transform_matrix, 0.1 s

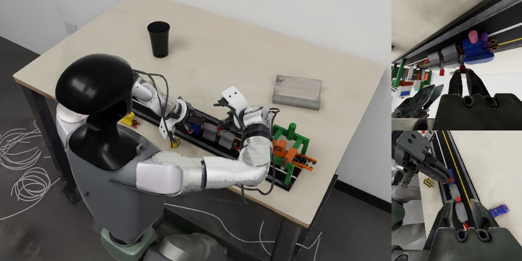R 350 -82 99, 21 70 -68, 96 -27 1, 32. L 339 -2 70, 64 -35 -69, 48 88 0, 10. Camera -354 -464 923, 56 39 -73, 57 -82 0
right matrix: 0.174 0.963 0.205 0.350 0.662 -0.269 0.700 -0.082 0.729 0.014 -0.684 0.099; gripper: 0.032
left matrix: -0.604 0.480 0.636 0.339 0.330 0.877 -0.348 -0.002 -0.725 -0.001 -0.689 0.070; gripper: 0.010

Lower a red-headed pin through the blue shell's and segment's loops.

right matrix: 0.096 0.991 0.094 0.322 0.786 -0.133 0.604 -0.106 0.611 0.016 -0.791 0.095; gripper: 0.033
left matrix: -0.602 0.488 0.632 0.339 0.336 0.873 -0.354 -0.002 -0.724 0.000 -0.690 0.070; gripper: 0.021
